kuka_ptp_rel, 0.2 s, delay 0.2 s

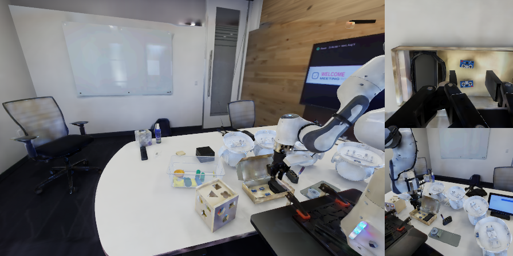R joints -71 40 53 -150 -86 146 60, 362 -5 133, -2 -4 -100, 2 100 -4, 41. Camera -150 634 655, 89 -29 -35, -29 -96 3

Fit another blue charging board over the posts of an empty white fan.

PTP_REL {A1 0.89, A2 1.85, A3 -1.49, A4 1.10, A5 -2.40, A6 -0.11, A7 2.26}
GRIP(40.7)
